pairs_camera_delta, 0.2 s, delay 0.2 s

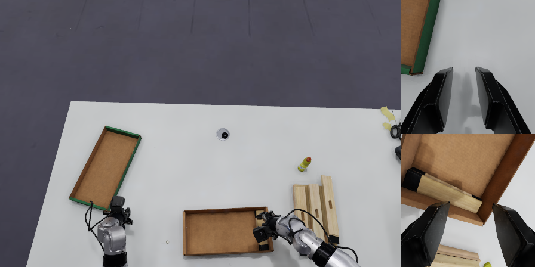R 203 300 1003, -29 23 93, -46 -89 8, 45. L -268 268 1066, 4 -11 99, 100 5 -4, 24. Camera 1137, -2 -45 -89

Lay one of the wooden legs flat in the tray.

R: position x=+25 y=-18 z=+4 rotation rx=-2.1 ry=+1.7 rz=+35.1 grip=+1 | L: position x=+0 y=+0 z=+0 grip=-1
